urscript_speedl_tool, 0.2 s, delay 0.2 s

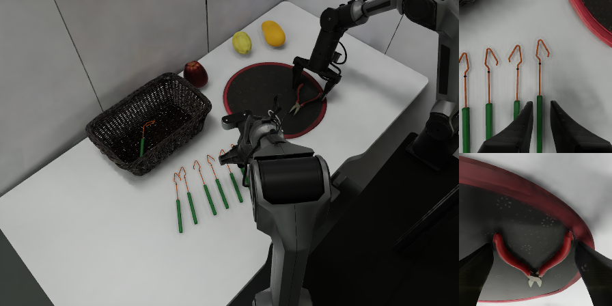R 241 819 760, -19 94 -29, 82 -1 -57, 87. L 42 783 494, -10 95 31, 94 0 33, 17. Camera 839, 1 84 55, 100 -1 0

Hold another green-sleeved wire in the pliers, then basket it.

speedl(in_tool([0.000, 0.000, 0.000, 0.00, 0.00, 0.00]), a=5) # right
rq_move(30) # right
speedl(in_tool([-0.015, -0.004, 0.035, 0.00, 0.00, 0.00]), a=5) # left
rq_move(215) # left
